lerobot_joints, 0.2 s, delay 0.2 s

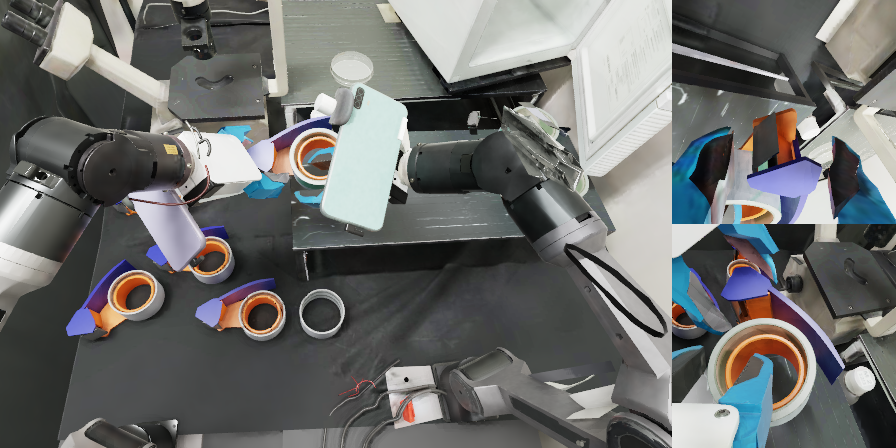R joints 18 68 -65 37 52 64, 320 -49 242, 52 59 -62, 85 -40 33, 44. L joints -26 81 -85 -3 59 -6, 366 19 240, 53 -41 -74, 82 47 33, 60. Camera -3 5 714, 45 -14 -88, -18 -98 7
{"right_j1.pos": 17.6, "right_j2.pos": 68.5, "right_j3.pos": -64.6, "right_j4.pos": 37.1, "right_j5.pos": 52.2, "right_j6.pos": 63.6, "right_grip.pos": 32, "left_j1.pos": -26.3, "left_j2.pos": 81.4, "left_j3.pos": -85.5, "left_j4.pos": -3.0, "left_j5.pos": 59.4, "left_j6.pos": -6.1, "left_grip.pos": 44}

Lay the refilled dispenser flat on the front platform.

{"right_j1.pos": 17.7, "right_j2.pos": 68.7, "right_j3.pos": -64.2, "right_j4.pos": 37.1, "right_j5.pos": 51.8, "right_j6.pos": 63.4, "right_grip.pos": 0, "left_j1.pos": -26.0, "left_j2.pos": 81.5, "left_j3.pos": -85.9, "left_j4.pos": -3.1, "left_j5.pos": 59.6, "left_j6.pos": -6.0, "left_grip.pos": 18}
